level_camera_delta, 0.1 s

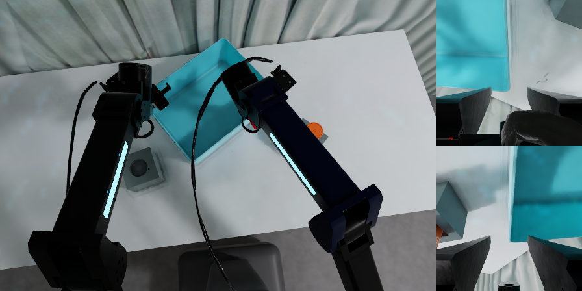R 120 679 298, 29 87 40, -66 -12 74, 47. L -194 667 280, -16 91 39, -79 12 -61, 47. Camera 827, 0 96 26, 100 0 0

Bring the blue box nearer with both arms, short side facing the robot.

R499505501502502499499 L500515502495499499499
